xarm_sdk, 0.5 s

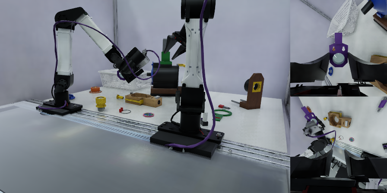R 257 -119 253, 13 53 -84, -7 -84 -54, 43. L 311 170 147, 86 49 -12, 22 -57 -79, 64. Camera -598 -497 284, 83 50 -23, 51 -86 0
right.set_servo_cartesian([256.6, -118.5, 253.3, -147.3, -4.0, -7.4])
right.set_gripper_position(424)
left.set_servo_cartesian([311.0, 170.2, 146.9, -98.3, -36.8, -55.3])
left.set_gripper_position(630)

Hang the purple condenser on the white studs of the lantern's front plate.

right.set_servo_cartesian([299.7, -105.0, 233.4, -150.7, 2.4, -27.6])
right.set_gripper_position(350)
left.set_servo_cartesian([313.7, 91.9, 178.7, -88.9, -19.1, -78.4])
left.set_gripper_position(227)
